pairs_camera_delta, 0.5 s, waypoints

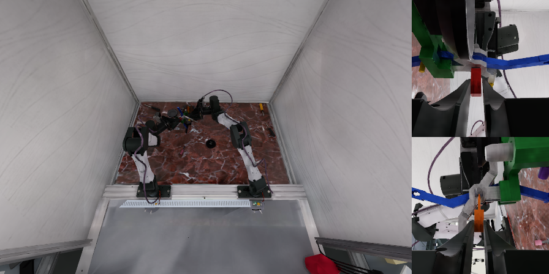R -111 -145 1024, -100 6 7, 9 52 85, 10. L -189 -115 1011, 70 -62 35, -4 -53 -85, 11. Camera 964, 1 -51 -86

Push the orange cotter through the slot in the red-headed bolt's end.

R: position x=+2 y=+4 z=-3 rotation rx=+0.0 ry=-1.2 rz=-1.3 grip=-10 | L: position x=-1 y=+0 z=+0 rotation rx=+0.0 ry=+0.2 rz=+0.4 grip=-11
